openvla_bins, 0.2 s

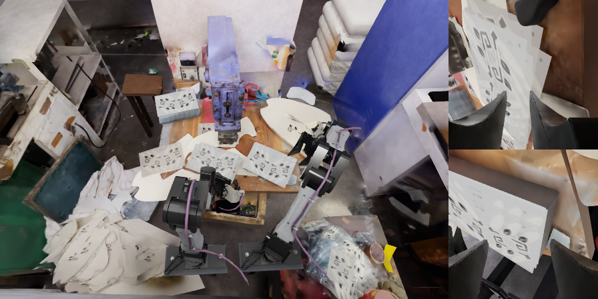R 316 38 1048, -46 22 86, 76 59 26, 69. L -27 121 1061, 43 -20 88, -20 93 30, 25. Camera 1014, -2 -50 -87

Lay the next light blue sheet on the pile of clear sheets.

128 128 128 128 128 128 198 130 132 109 133 130 128 63
